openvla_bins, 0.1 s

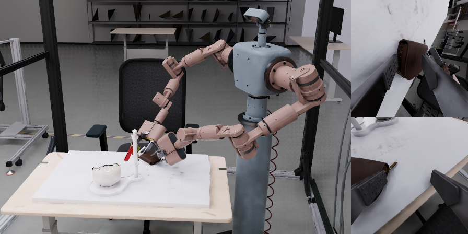R -204 190 2142, -50 79 -35, -77 -22 60, 82. L -102 217 2036, -60 42 68, -49 -87 10, 43. Camera 933, 0 -94 -34

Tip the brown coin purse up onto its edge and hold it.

128 128 128 128 129 129 255 128 129 127 129 127 127 131
